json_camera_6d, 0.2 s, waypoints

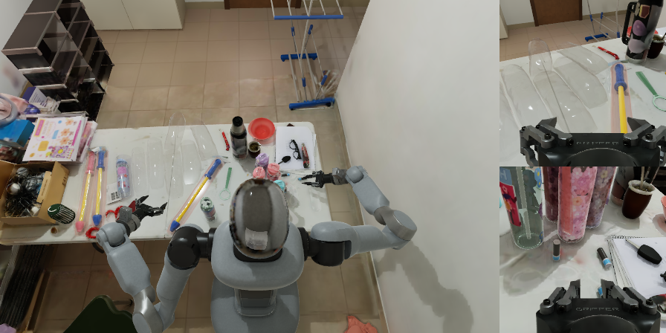R 299 77 1491, -74 10 67, 18 -92 34, 30. L -444 156 1303, 30 -39 87, 93 31 -18, 102. Camera 1410, -1 -48 -88
{"right": {"position": [0.299, 0.077, 1.491], "rotation": [-0.649, -0.373, -0.663, 0.181, -0.922, 0.342], "gripper": 0.030}, "left": {"position": [-0.444, 0.156, 1.303], "rotation": [0.198, -0.866, -0.458, 0.934, 0.308, -0.179], "gripper": 0.102}}

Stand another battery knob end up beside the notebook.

{"right": {"position": [0.319, 0.062, 1.504], "rotation": [-0.706, -0.290, -0.646, 0.060, -0.934, 0.353], "gripper": 0.030}, "left": {"position": [-0.444, 0.156, 1.303], "rotation": [0.198, -0.866, -0.458, 0.934, 0.308, -0.179], "gripper": 0.102}}
